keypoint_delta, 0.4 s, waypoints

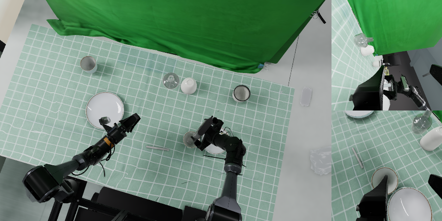R 146 1180 144, -45 80 39, 63 -3 78, 87. L -118 1098 181, 75 -3 66, 5 -99 -10, 99. Camera 1299, 0 98 19, 100 0 0

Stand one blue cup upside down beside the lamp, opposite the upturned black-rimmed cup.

R497500452504505473495511490 L500500500501496498499505500
